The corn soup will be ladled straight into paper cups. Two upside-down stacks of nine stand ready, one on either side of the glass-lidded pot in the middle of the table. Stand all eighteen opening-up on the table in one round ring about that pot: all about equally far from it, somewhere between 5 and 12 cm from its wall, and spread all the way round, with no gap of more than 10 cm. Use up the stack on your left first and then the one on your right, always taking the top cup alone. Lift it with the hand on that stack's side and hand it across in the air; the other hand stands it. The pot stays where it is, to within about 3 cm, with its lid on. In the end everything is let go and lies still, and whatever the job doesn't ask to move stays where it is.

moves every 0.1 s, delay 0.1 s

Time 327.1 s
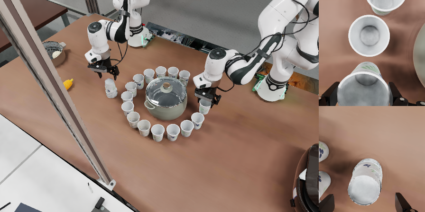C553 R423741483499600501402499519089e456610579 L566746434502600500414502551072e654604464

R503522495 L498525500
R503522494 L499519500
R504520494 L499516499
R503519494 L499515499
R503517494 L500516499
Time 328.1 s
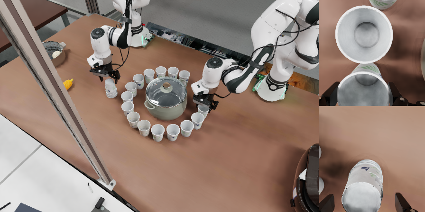C553 R424748482498600501402498520089e458613574 L566755435502600501414502551072e647608459

R501507496 L500504498
R499505496 L500504498
R498503497 L501504499
R498500497 L501504501
R499498497 L501503502
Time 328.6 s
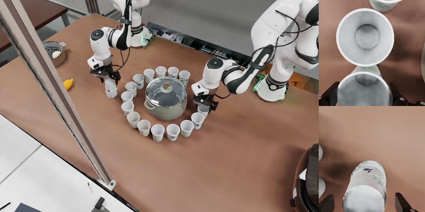C553 R424750482500600501402500520089e458614573 L565756434501600500413501550072e647608458

R500497496 L501501502
R500498497
hold
hold
R500500502
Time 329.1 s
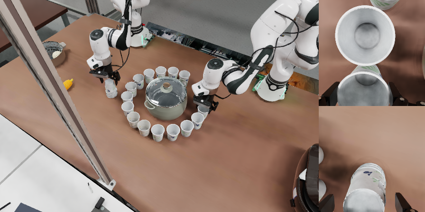C553 R424750481500600500402500520089e458614573 L566757435501600500413501550072e647608458

R500500502
R501500502
hold
hold
hold
hold
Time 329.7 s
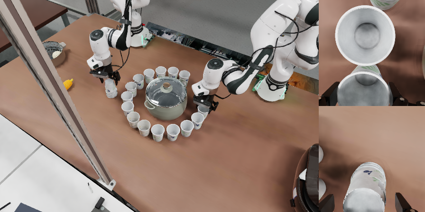C553 R424750481500600501402500520089e458614573 L566757434501600500413501550072e647608458

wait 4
R500499500500500500460 L500498500500500500518
R500499500500500500460 L500498500500500500518
R500499500500500500460 L500498500500500500518
R500499500500500500460 L500498500500500500511
R500499501500500500460 L500491500
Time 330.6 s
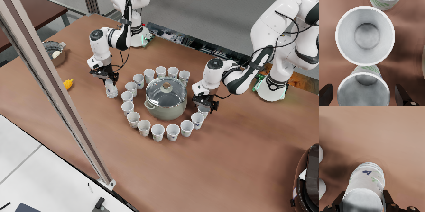C553 R424750481500600501402500520056e458614573 L565756434501600500413501550089e647607459

R500500501500500500460 L501484501
R500490501500500500460 L501465501
R500480501 L501448502
R499455501 L498429504
R500433502 L495418504502501502500
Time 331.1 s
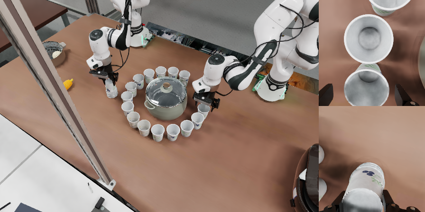C553 R424747480501600501402501519056e457613575 L565745433501600499413502549089e654605464

R507415501497500497490 L492419505505503509500
R515406500494501493490 L490425505508505516500
R524417498489501485490 L489438504511507522500
R529432496486501479490 L491449502512507525500
R534450493484500474490 L491457502512507527500
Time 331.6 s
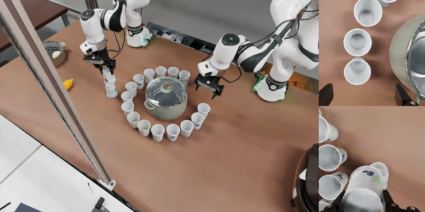C553 R428717477513599492403514519056e452607587 L560717433482598507417480552089e670601476

R536462492483500472490 L488460502511507528500
R537470491483500472490 L483461502510507529500
R538473491482500472490 L480461502510507529500
R540474492482500472490 L476462501510506529500
R541473492482500471490 L473463500510506529500
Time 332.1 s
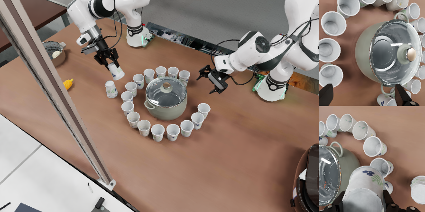C553 R443704468548583471416553511056e449605594 L555701433449583523434445552089e680600478

R541474493483500471490 L470465500510506529500
R540474492483500471490 L467465500510507529500
R539477491483501471490 L461466498510507530500
R539480489483501471490 L456468495510507530500
R538486488484501472490 L449475492510506529500
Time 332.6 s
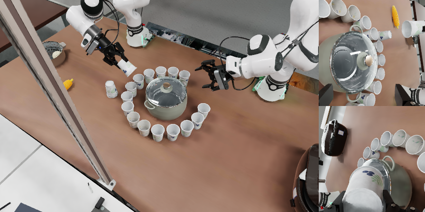C553 R460691462575547454444582492056e449605593 L546687435425554538464419546089e680600474

R537490486485501473490 L445482489510506529500
R539493483486501473490 L441489488509505528500
R541493481486500474490 L439494486509505528500
R548494477490500480490 L439499486508504525500
R554494474494500487490 L439502487507503523500
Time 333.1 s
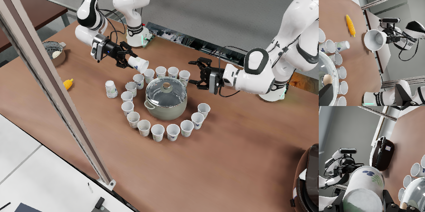C553 R476682454585505448477593472056e452608584 L531678436415519550499406534089e668602466

R553495474499500494490 L441505489504502518500
R550493475 L444506491503501515500
R537497480 L453506493501500510500
R527502483503501501490 L461505495500499507500
R514507489504502501490 L472504495499499504500
